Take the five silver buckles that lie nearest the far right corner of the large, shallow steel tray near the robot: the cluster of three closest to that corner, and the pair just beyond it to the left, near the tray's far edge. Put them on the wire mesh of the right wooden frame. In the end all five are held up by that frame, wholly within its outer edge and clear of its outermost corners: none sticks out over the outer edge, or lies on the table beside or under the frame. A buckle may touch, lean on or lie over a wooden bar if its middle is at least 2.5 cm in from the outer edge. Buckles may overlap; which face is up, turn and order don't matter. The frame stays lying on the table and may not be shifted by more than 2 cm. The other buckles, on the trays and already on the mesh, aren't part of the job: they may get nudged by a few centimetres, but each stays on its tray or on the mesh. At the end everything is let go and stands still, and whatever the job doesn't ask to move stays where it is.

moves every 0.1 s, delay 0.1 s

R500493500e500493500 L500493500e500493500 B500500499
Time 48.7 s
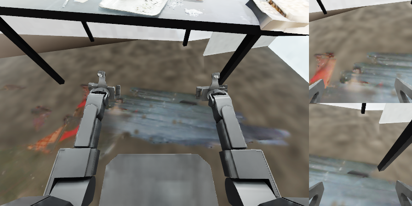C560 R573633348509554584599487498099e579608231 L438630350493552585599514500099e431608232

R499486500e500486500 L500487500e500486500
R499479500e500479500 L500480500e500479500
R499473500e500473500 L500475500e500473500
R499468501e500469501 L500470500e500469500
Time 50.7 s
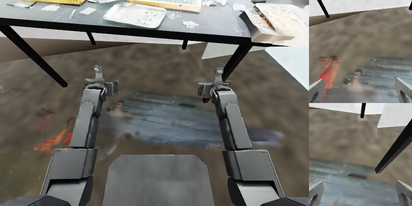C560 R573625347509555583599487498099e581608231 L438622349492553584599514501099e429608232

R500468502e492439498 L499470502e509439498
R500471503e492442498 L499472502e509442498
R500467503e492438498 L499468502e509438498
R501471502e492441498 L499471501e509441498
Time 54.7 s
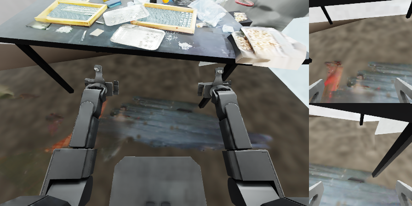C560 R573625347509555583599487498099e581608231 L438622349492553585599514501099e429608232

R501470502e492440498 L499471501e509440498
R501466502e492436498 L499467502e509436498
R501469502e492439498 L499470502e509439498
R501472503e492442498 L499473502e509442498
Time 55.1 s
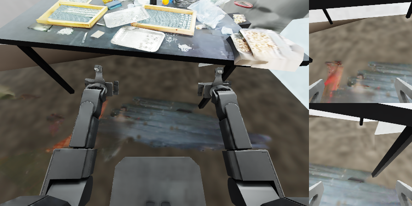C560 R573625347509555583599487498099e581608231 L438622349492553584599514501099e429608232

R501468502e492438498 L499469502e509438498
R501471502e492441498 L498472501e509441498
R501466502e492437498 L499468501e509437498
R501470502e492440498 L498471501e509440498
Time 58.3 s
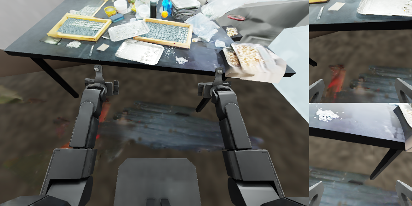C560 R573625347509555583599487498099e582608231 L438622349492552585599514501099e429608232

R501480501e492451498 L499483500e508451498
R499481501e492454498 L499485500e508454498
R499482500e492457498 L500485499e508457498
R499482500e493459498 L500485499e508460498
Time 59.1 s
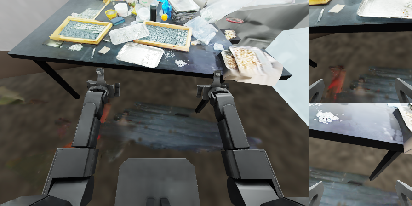C560 R573630348509554583599486498099e581608231 L438627350492552585599514500099e430608232

R500483500e497473499 L501483500e503473499
R501483500e498476499 L500483500e502476499
R500483500e498479499 L500483499e501479499
R499484500e499482500 L500484500e501482499
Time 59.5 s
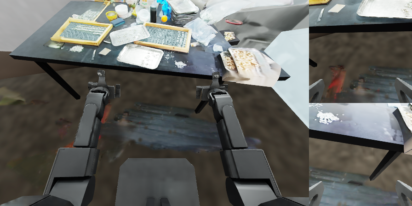C560 R573632348509555583599486498099e580608231 L438629350493552585599514500099e431608232

R499486500e499484500 L500486500e501484499
R499489500e499487500 L500489500e501487499
R499493500e499490500 L500492500e501491499
R499496500 L500495500
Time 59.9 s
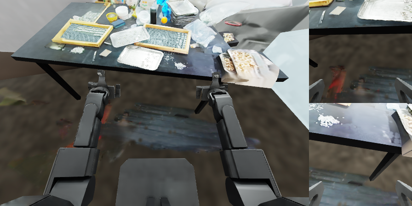C560 R573632348509554583599486498099e580609231 L438629350492552585599514500099e431608232

R499498500 L500498500
hold
hold
R503501498500501500500e503499498
R516504491497504502500e512496494
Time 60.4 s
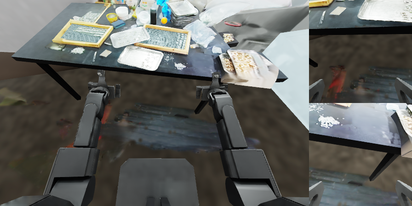C560 R574632348509554583599486498099e581608231 L438630350492553585599514500099e431608232

R533509479493507503500e526492487
R552511467490509503500e542486479
R564511457487511503500e554480475
R564509450484513504500e558474474
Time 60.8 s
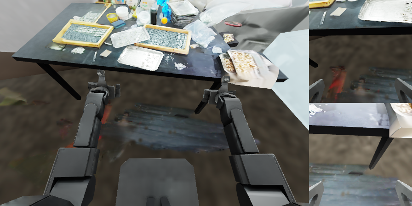C560 R586637339514565574599495486099e589605226 L438629350492552585599514500099e431608232

R557507445482512506500e559467474
R551505441481511507500e560461475
R546501438479510508500e558456478
R538498438477509508500e553452482
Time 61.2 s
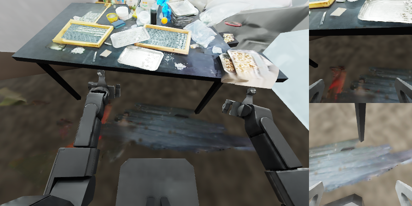C560 R607642316516586549594502466099e610594217 L438629350492552585599514500099e431608232

R530493442478508507500e547452487
R520490447480507507500e539454491
R514490454482505505500e531460494
R510490465486503504500e523468497
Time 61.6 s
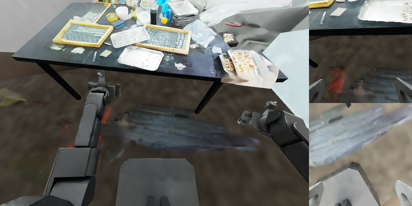C560 R617641292507598518587503452099e627578212 L438629350492552585599514500099e431608232

R506492479492501502500e515478499
R505495490497500499500e508488500
R502498496
R501499498
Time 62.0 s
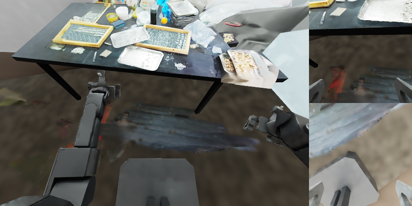C560 R618639285504600509586501449099e632571211 L438629350492552585599514500099e431608232

R502498498
R502498498
R502498499
R502499498
R502499499
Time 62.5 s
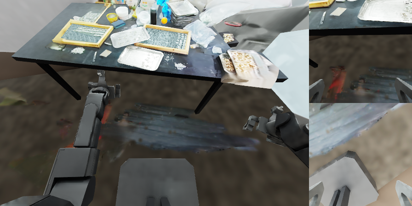C560 R618639285504600508586500449099e632570211 L438629350492552585599514500099e431608232

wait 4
B505502501
B509505503
B513507504
B517509504
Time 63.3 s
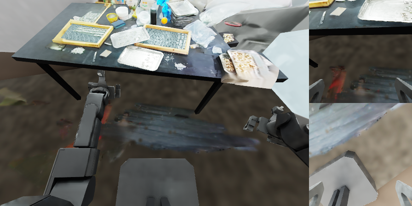C560 R618639285505600508586500449099e632570211 L438630350492552585599514500099e431608232

L500498501 B518510504
L499498501 B519510504
L500498501 B519510505
L499498501 B519510505
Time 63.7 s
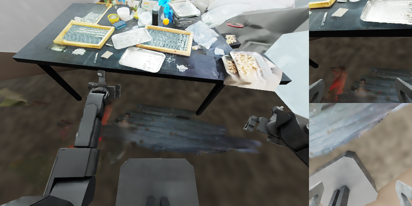C560 R618639285505600508586500449099e632570211 L438630350493552585599514500099e431608232

L499498501 B519510505
L500498501 B518510505
L500498501 B518511505
B518511505
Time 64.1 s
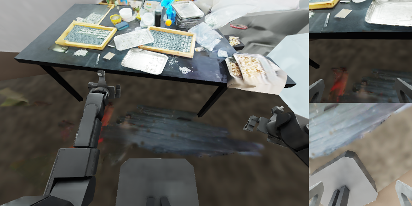C560 R618639285505600508586500449099e632570211 L438630350493552585599514500099e431608232

B518511505
B519510505
B519510505
B519510505
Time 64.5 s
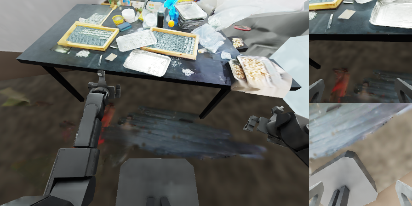C560 R618639285505600508586500449099e632570211 L438630350493552585599514500099e431608232

B519510505
B518510505
B518510505
B518510505
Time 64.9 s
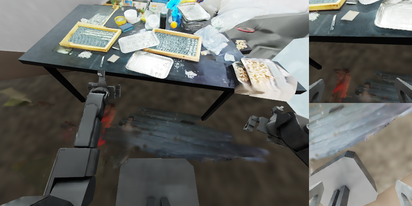C560 R618639285505600508586500449099e632570211 L438630350493552585599514500099e431608232

B518511505
B519511505
B519511505
B519510505
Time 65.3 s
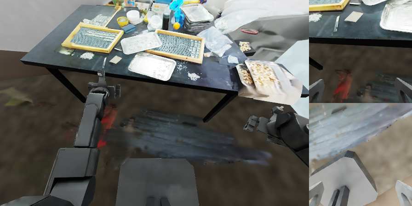C560 R618639285505600508586500449099e632570211 L438630350493552585599514500099e431608232

B519510504
B519510505
B518510505
B518510505
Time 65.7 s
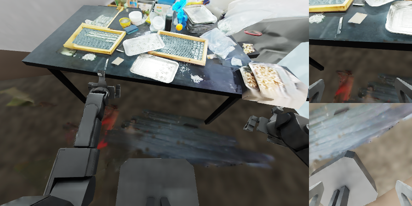C560 R618639285505600508586500449099e632570211 L438630350493552585599514500099e431608232

B518510505
B518510505
B519510505
B519511505
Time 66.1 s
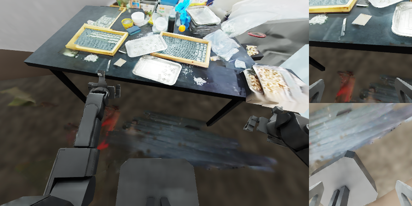C560 R618639285505600508586500449099e632570211 L438630350493552585599514500099e431608232

B519511505
B519511505
B519510505
B519510505
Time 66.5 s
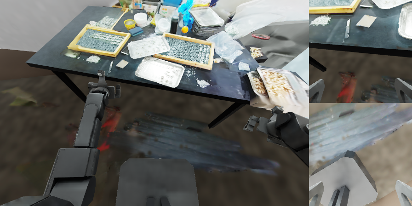C560 R618639285505600508586500449099e632570211 L438630350493552585599514500099e431608232

B519510504
B518510504
B518510505
B518510505
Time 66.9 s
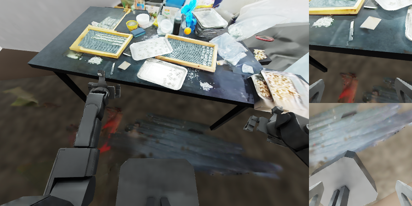C560 R618639285505600508586500449099e632570211 L438630350493552585599514500099e431608232

B518510505
B519510505
B519510505
B519511505
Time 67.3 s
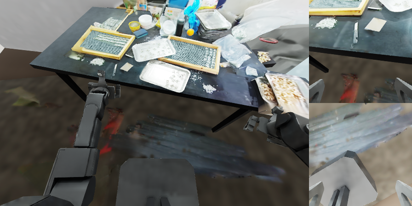C560 R618639285505600508586500449099e632570211 L438630350493552585599514500099e431608232

B519511505
B519511505
B519510505
B518510505
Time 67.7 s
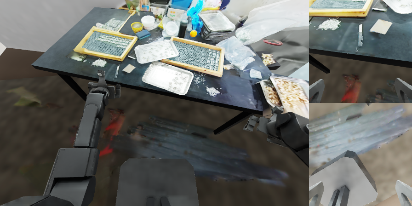C560 R618639285505600508586500449099e632570211 L438630350493552585599514500099e431608232

B518510505
B518510505
B518510505
B519510505
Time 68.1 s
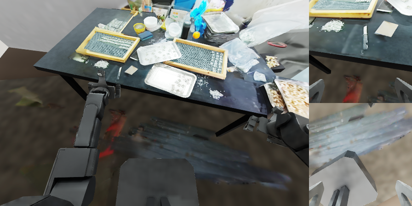C560 R618639285505600508586500449099e632570211 L438630350493552585599514500099e431608232

B519510505
B519510505
B519510505
B519510505
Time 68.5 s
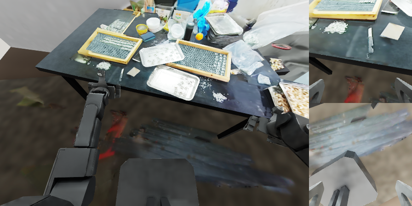C560 R618639285505600508586500449099e632570211 L438630350493552585599514500099e431608232

B519510505
B519510504
B518511505
B518511505
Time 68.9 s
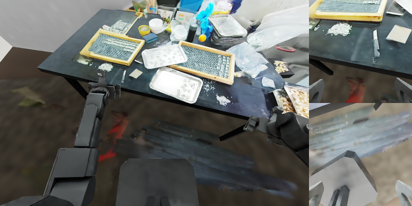C560 R618639285505600508586500449099e632570211 L438630350493552585599514500099e431608232

B518511505
B519510505
B519510505
B519510505
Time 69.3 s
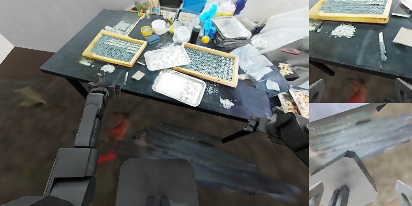C560 R618639285505600508586500449099e632570211 L438630350493552585599514500099e431608232

B519510505
B519510505
B519510505
B519510505
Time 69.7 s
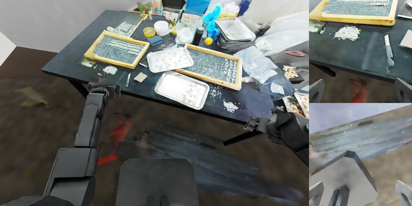C560 R618639285505600508586500449099e632570211 L438630350493552585599514500099e431608232

B518510505
B518510505
B518510504
B519510504
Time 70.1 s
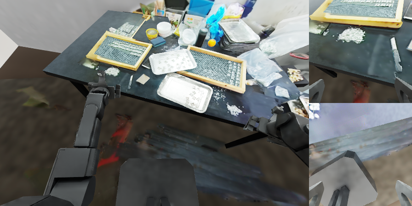C560 R618639285505600508586500449099e632570211 L438630350493552585599514500099e431608232

B519510505
B519510505
B519510505
B519510505
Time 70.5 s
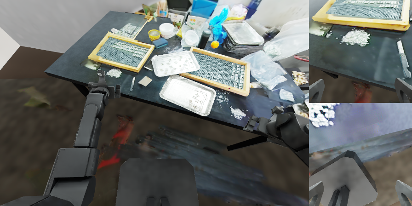C560 R618639285505600508586500449099e632570211 L438630350493552585599514500099e431608232

B519510505
B519510505
B519511505
B518511505
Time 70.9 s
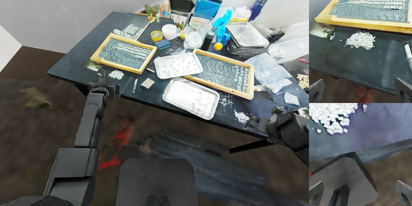C560 R618639285505600508586500449099e632570211 L438630350493552585599514500099e431608232

B518511505
B518510505
B519510505
B519510505
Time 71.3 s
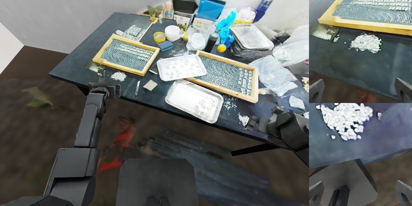C560 R618639285505600508586500449099e632570211 L438630350493552585599514500099e431608232

B519510505
B519510505
B519510505
B519510505
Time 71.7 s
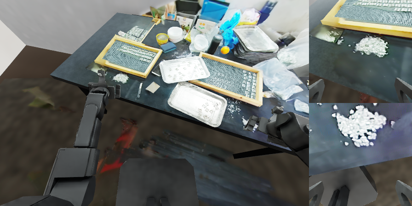C560 R618639285505600508586500449099e632570211 L438630350493552585599514500099e431608232

B519510505
B519510505
B519510504
B518510505
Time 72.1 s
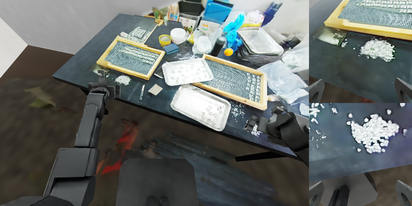C560 R618639285505600508586500449099e632570211 L438630350493552585599514500099e431608232

B518510505
B518510505
B519510505
B519510505
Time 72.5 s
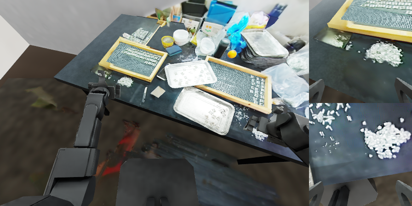C560 R618639285505600508586500449099e632570211 L438630350492552585599514500099e431608232

B519510505
B519510505
B519510505
B519510505
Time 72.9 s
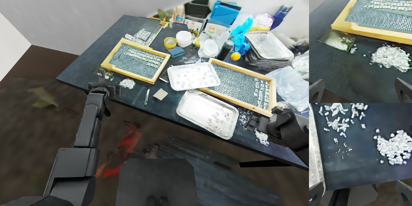C560 R618639285505600508586500449099e632570211 L438630350492552585599514500099e431608232

B519510505
B519510505
B519510505
B519510504
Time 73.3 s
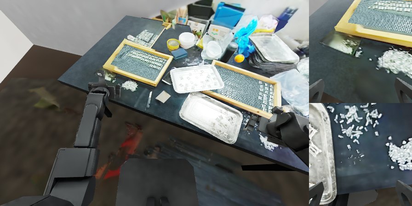C560 R618639285505600508586500449099e632570211 L438630350492552585599514500099e431608232

B518510505
B518510505
B518510505
B519510505
